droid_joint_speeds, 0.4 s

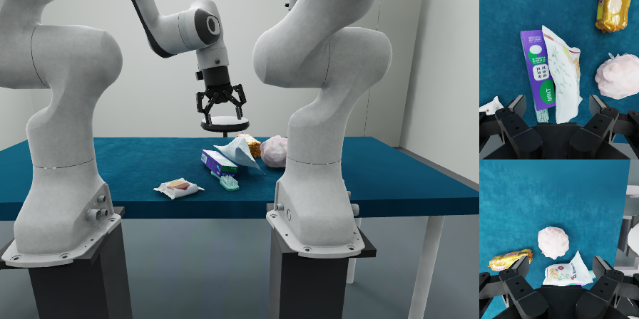R joints -2 -40 -5 -152 -3 113 41, 337 -290 312, 2 2 -100, -100 2 -2, 85. L joints 2 -6 -44 -146 -25 144 -82, 331 -70 161, -6 -18 -98, 26 -95 16, 85. Camera -626 -64 339, 95 -5 -30, -5 -100 0

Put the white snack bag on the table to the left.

[0.00, 0.00, 0.00, 0.00, 0.00, 0.00, 0.00, 0.00, 0.00, 0.09, -0.04, 0.02, 0.09, 0.10, -0.27, 0.00]
